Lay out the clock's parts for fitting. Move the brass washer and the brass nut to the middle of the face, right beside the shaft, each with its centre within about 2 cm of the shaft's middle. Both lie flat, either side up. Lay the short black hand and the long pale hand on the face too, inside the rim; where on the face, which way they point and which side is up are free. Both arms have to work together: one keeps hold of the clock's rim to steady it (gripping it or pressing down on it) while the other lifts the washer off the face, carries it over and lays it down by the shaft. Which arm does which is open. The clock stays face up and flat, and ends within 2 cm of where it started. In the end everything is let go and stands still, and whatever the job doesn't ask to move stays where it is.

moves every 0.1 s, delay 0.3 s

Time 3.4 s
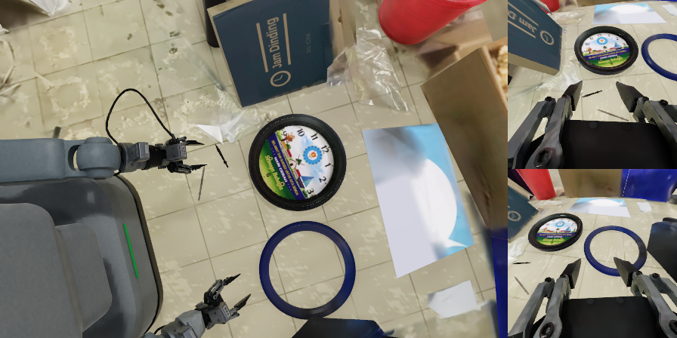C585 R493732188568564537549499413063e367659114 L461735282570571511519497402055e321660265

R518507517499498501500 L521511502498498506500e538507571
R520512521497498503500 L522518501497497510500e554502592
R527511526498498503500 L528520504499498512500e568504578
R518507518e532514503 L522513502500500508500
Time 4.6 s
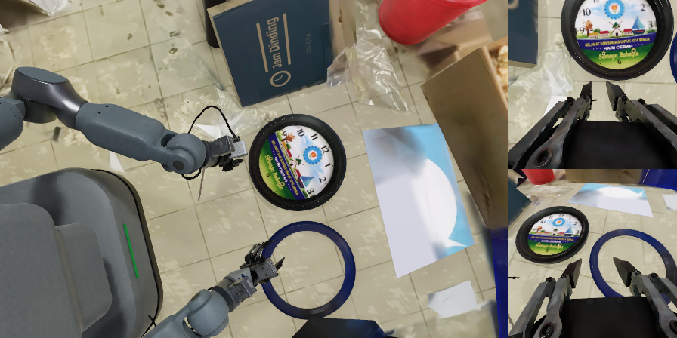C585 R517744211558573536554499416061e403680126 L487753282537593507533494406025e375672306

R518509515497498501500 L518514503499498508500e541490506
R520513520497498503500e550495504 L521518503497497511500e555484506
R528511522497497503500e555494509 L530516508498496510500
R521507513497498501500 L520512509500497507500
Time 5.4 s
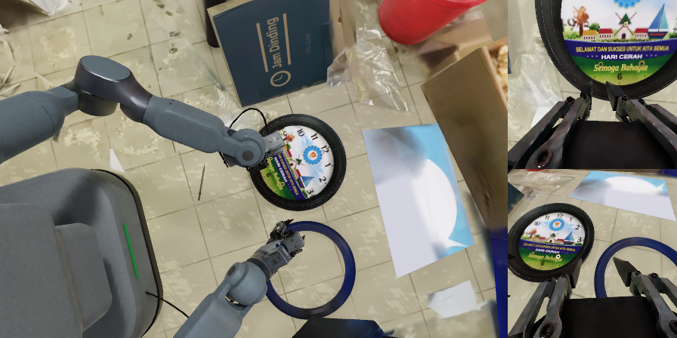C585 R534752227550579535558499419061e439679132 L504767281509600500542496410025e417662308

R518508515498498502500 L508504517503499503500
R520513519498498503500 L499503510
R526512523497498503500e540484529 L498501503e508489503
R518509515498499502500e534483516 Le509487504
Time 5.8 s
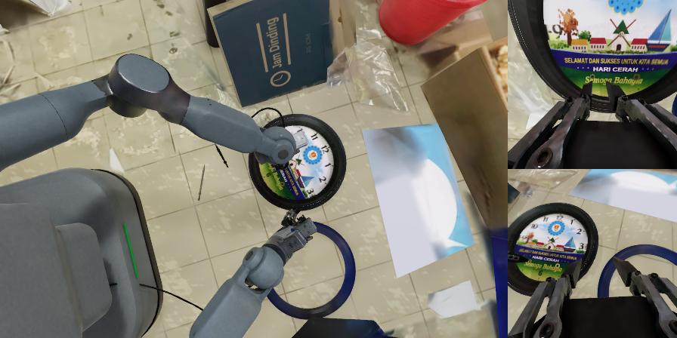C585 R541755235547582534560499420061e450677139 L513770282501600498545498411025e435653305

R520512511497498501500 L501499505
R520521514497498502500 L500500502
R522521517497498502500
R516515510497499502500e523483526 Le509488502
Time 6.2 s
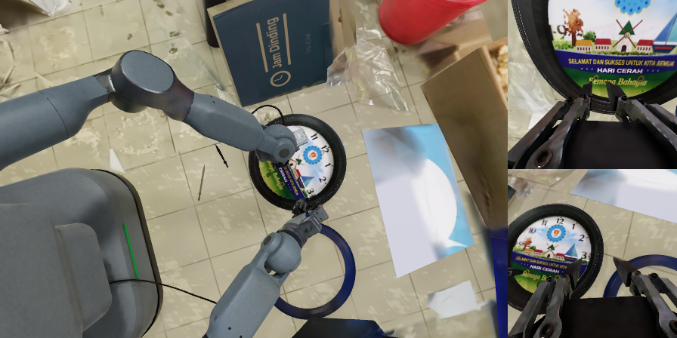C585 R549760243542584534562500421061e462672148 L513770283500600498545498411025e438649306

R512515503e519484520 Le510485502
R512516501 L501499505
R507516504498499501500
R506513503
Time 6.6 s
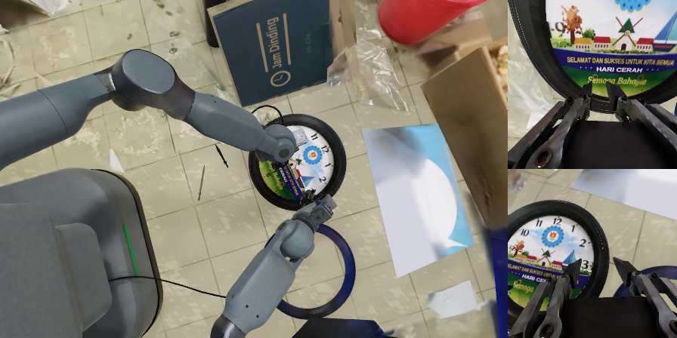C585 R555767249539586533563501423061e470667160 L512771283500600498546498411025e439648306

R507509501 Le509489501
R505509500 Le510487501
R504508501e506491513 L501499503
R504506502e507490514
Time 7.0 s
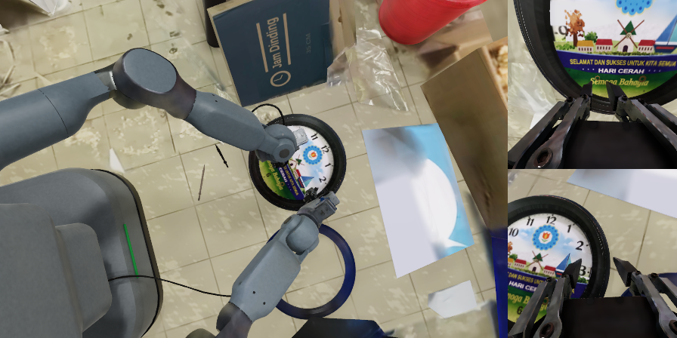C585 R558772251538587532564500423061e473664169 L512771283500600497546498411025e440646307

R506505500
R505506501499499501500
R502504500 Le508489499
R503501498 Le508490499
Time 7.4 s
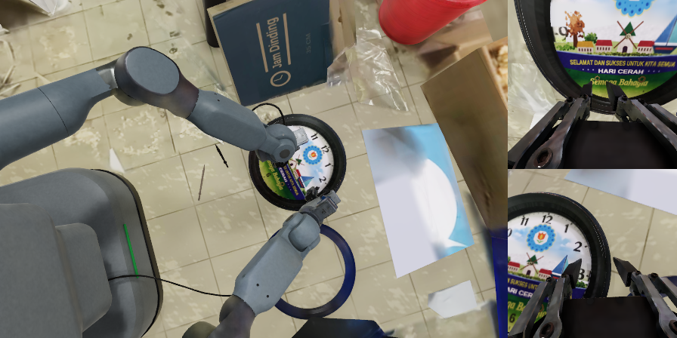C585 R559775252538587532564500423061e475661173 L512770284500600498545499411025e442643307

R502501498 L500500504
hold
R501499501
R500499502
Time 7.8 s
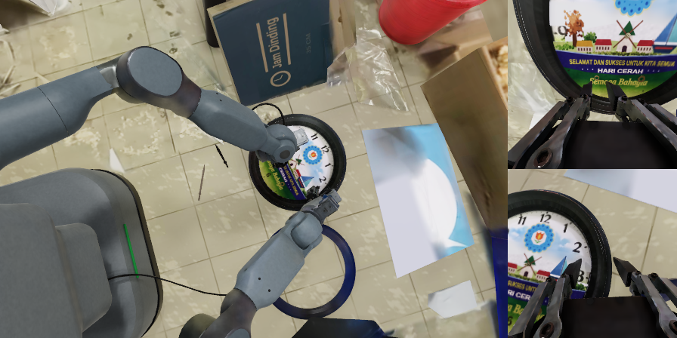C585 R560776252537588531564500423061e475660177 L513770283500600498545499411025e444641307

hold
hold
hold
hold
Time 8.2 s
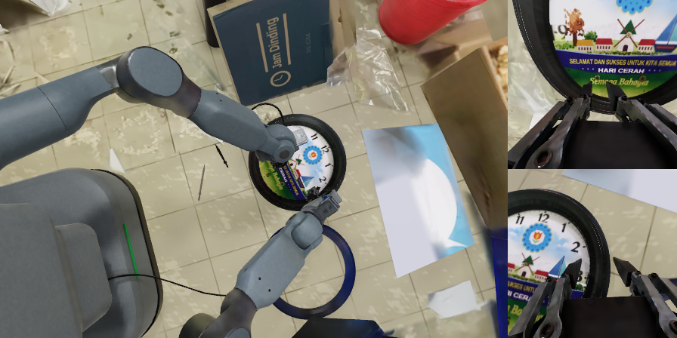C585 R560777252537588531564500423061e475660178 L512771284500600498545499411025e444641307

hold
L500506500
R500501500 L499512500
R500502500 L496514500
R499502500 L495512500
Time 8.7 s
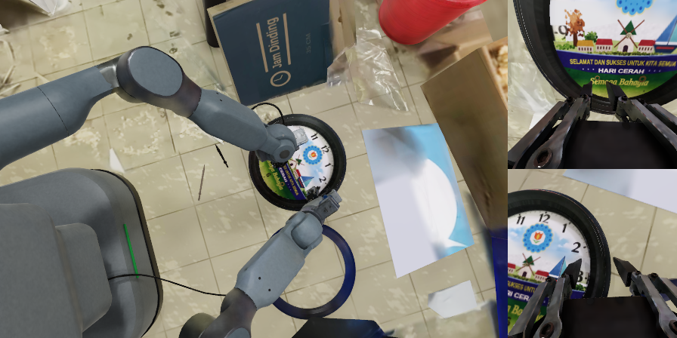C585 R560776252537588531564500424061e475660178 L513771284500600498545498411025e444641307

R500502499 L497509501
R500502499 L498507500e506498495
R501501498 L498507500e506497494
R501501498 L500506502
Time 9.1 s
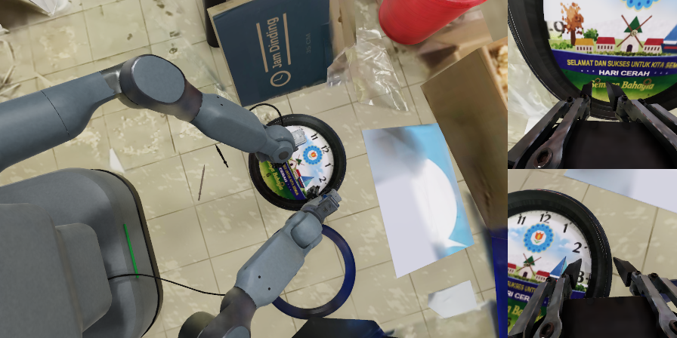C585 R560777253537588532565501424061e475660179 L512775284500600498546498411025e445643304

L500505502
L499505501
L498504500
L498502499
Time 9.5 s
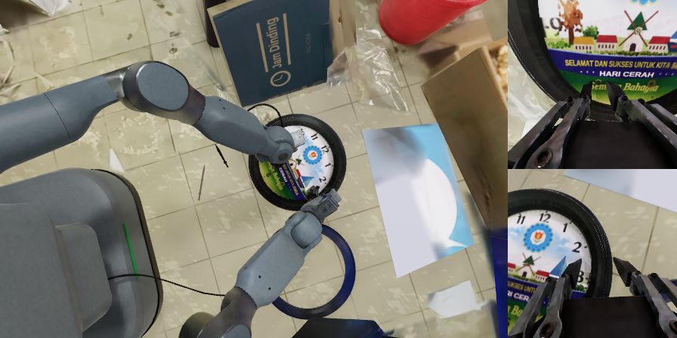C585 R560777252537588531565500424061e475659179 L512777284500600498546498411025e446643302

L498502499
L498502499
L498502499
L498502499
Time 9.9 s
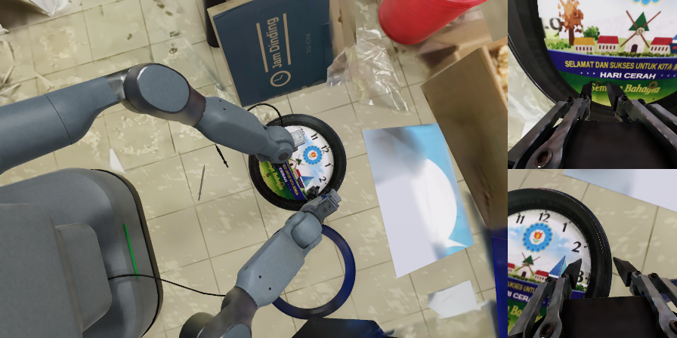C585 R560777252537588531565500424061e476659179 L512778284500600498546498411025e446643302

L498502499
L498502499
L498502499
L498502499
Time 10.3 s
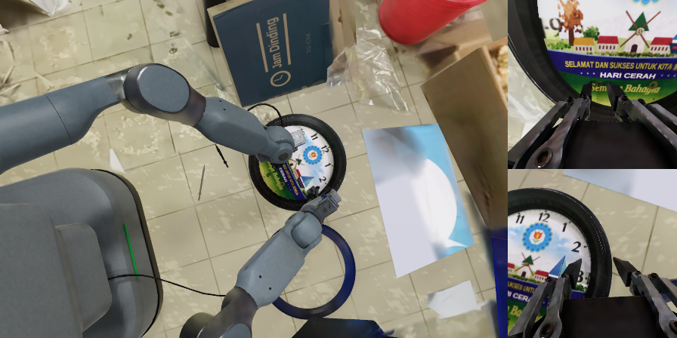C585 R560777252537588531565500424061e476659179 L512778284500600498546498411025e446643302

L498502499
L498502499
L498502499
R500500500500500500460 L498502499500500500476
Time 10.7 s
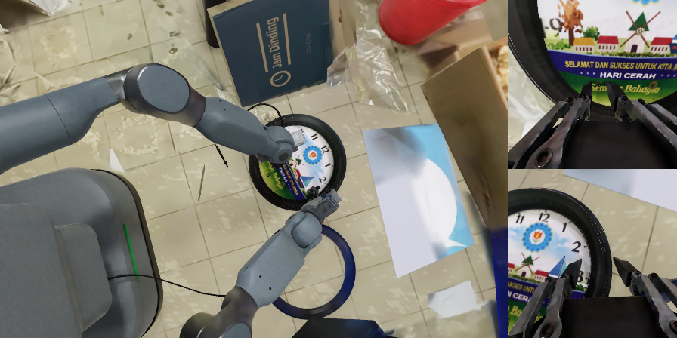C585 R560777252537588531565500424061e476659179 L512778284500600498546498411025e446643302

R500500500500500500460 L498502499500500500476
R500500500500500500460 L498501499500500500486
R499500501500500500469 L499501499500500500492
R498500503500500500474 L499501499500500501492
R498500502500500500474 L499501499500500501492
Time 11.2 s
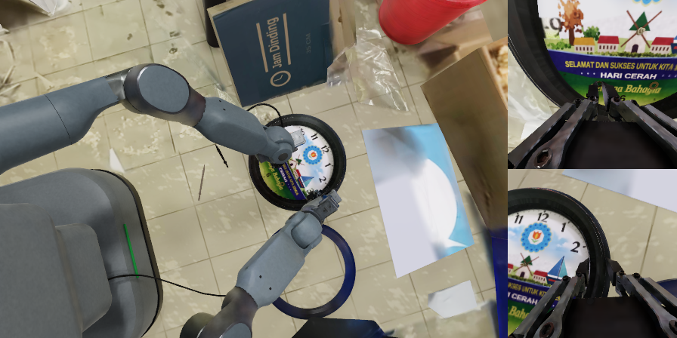C585 R560777252537588531564500423029e476659179 L512778284500600499546499411010e446644301

R498500502501500500474
R499500502
R499500502
R499500502
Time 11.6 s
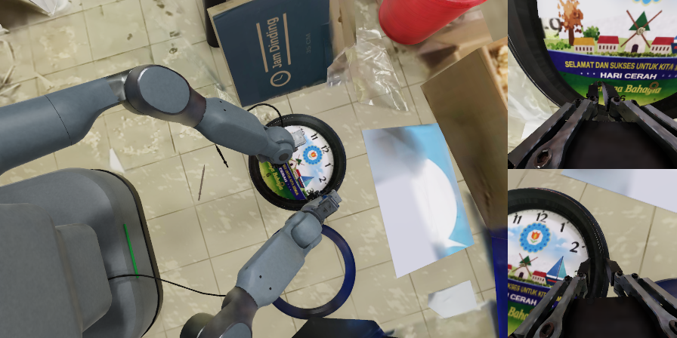C585 R561777252537588530564499423027e476659179 L512778284500600499545499411010e446644301

R499500502
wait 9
L499492499
L499484499
R502500497 L517482499502500496492
R504501492499500500476 L534484498503501492492
R504501492499500500476 L529489496502501493492
